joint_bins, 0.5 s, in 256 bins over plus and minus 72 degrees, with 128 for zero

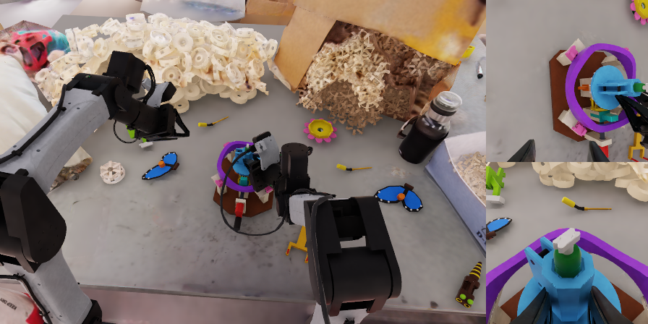R joints 12 104 48 31 -29 -12, 447 -56 117, 68 63 -37, 68 -74 -1, 27. L joints -5 104 99 -57 27 -10, 432 120 214, 37 -48 -80, -11 -87 47, 36. Camera -48 -95 761, 60 7 -80, 12 -99 0

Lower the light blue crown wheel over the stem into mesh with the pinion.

128 128 128 136 128 128 65 128 128 128 128 128 128 93
